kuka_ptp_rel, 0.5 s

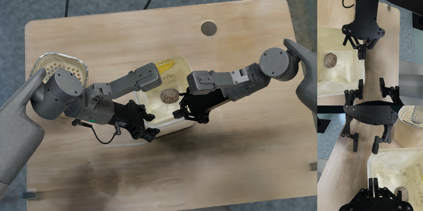R joints 57 44 -79 -77 39 -1 62, 400 -44 171, -17 80 -57, 98 20 0, 1. L joints -47 38 56 -97 -29 55 -58, 376 24 201, -9 -65 -75, -94 -20 29, 32. Camera 168 29 1074, 27 -3 -96, -11 -99 0

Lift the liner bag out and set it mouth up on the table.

R: PTP_REL {A1 4.94, A2 3.37, A3 2.06, A4 -6.25, A5 3.07, A6 6.84, A7 2.26}
R: GRIP(0.0)
L: PTP_REL {A1 -4.91, A2 12.83, A3 0.33, A4 -5.64, A5 -6.49, A6 -1.81, A7 -4.62}
L: GRIP(32.9)
